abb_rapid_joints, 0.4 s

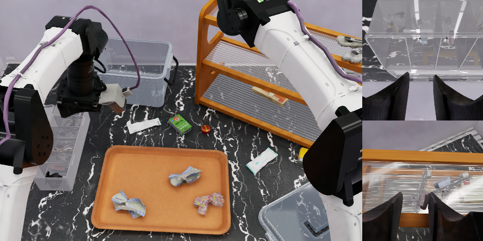R joints 26 125 134 -42 50 28, 545 -173 307, 82 -47 -34, -49 -87 0, 30. L joints -11 141 136 -87 -12 80, 462 284 99, 0 21 -98, -100 1 0, 27. Camera -115 -3 734, 65 0 -76, 1 -100 0
T_ROB_R: MoveAbsJ [26.2,124.8,133.6,-42.5,50.5,27.5], vmax, fine, tool0;
T_ROB_R: g_MoveTo 29.8;
T_ROB_L: MoveAbsJ [-11.4,140.7,135.6,-87.3,-11.8,79.7], vmax, fine, tool0;
T_ROB_L: g_MoveTo 26.6;

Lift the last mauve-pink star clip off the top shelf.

T_ROB_R: g_MoveTo 27.0;
T_ROB_L: MoveAbsJ [-11.3,137.1,135.8,-88.3,-12.0,79.7], vmax, fine, tool0;
T_ROB_L: g_MoveTo 26.2;
